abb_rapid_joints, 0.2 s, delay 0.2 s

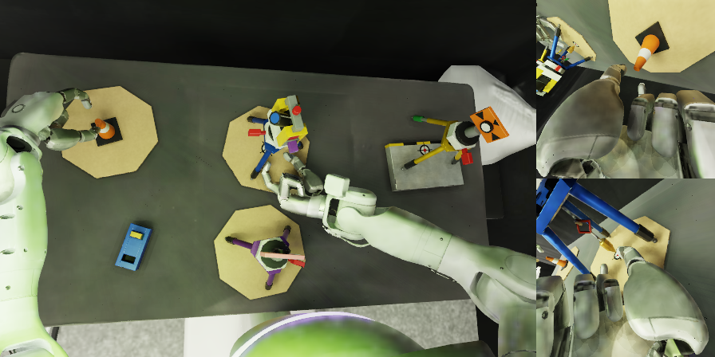R joints 56 -37 -3 81 116 -6 -15, 483 -37 40, 94 35 -4, 35 -93 13, 36, tips -52 -68 200, -49 -111 199, -29 -73 101, -9 -77 96, 11 -85 87. L joints 48 -46 57 55 -113 25 15, 585 358 106, 14 -46 -88, 96 28 0, 42, tips -48 71 197, -47 121 197, -23 80 98, -2 81 92, 15 86 84. Camera 324 163 857, 14 -20 -97, -11 -98 19
T_ROB_R: MoveAbsJ [55.8,-37.3,-3.4,80.9,115.9,-6.0,-14.5], vmax, fine, tool0;
T_ROB_R: g_MoveTo 35.6;
T_ROB_R: Set_thumb [-52.4,-68.0,199.9];
T_ROB_R: Set_index [-49.4,-111.2,198.6];
T_ROB_R: Set_middle [-29.1,-73.5,100.8];
T_ROB_R: Set_ring [-9.0,-76.8,96.0];
T_ROB_R: Set_little [10.5,-84.5,87.1];
T_ROB_L: MoveAbsJ [48.4,-46.1,57.3,55.0,-113.5,24.6,15.0], vmax, fine, tool0;
T_ROB_L: g_MoveTo 41.5;
T_ROB_L: Set_thumb [-48.4,71.0,197.3];
T_ROB_L: Set_index [-47.2,121.3,196.5];
T_ROB_L: Set_middle [-23.2,80.1,98.2];
T_ROB_L: Set_ring [-2.3,81.1,92.4];
T_ROB_L: Set_little [15.0,85.7,84.0];

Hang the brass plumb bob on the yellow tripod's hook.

T_ROB_R: MoveAbsJ [56.5,-35.8,-3.0,78.8,116.4,-7.1,-14.7], vmax, fine, tool0;
T_ROB_R: g_MoveTo 38.0;
T_ROB_R: Set_thumb [-52.3,-68.3,199.8];
T_ROB_R: Set_index [-49.1,-110.6,198.4];
T_ROB_L: g_MoveTo 44.3;
T_ROB_L: Set_thumb [-48.3,71.2,197.2];
T_ROB_L: Set_index [-47.1,121.0,196.5];
T_ROB_L: Set_ring [-2.3,81.2,92.4];
